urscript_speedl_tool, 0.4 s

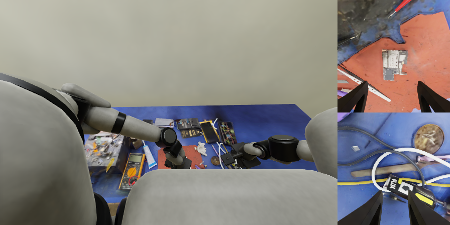R 322 556 204, 0 100 -1, -26 1 97, 30. L 39 587 185, 0 100 1, -87 0 49, 60. Base. Camera 659, 0 72 69, 100 1 0

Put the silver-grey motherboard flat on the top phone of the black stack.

speedl(in_tool([0.000, 0.000, 0.000, 0.00, 0.00, 0.00]), a=5) # right
rq_move(171) # right
speedl(in_tool([0.007, 0.011, 0.080, -0.01, 0.01, 0.04]), a=5) # left
rq_move(84) # left
set_base([0.000, 0.000, 0.000])
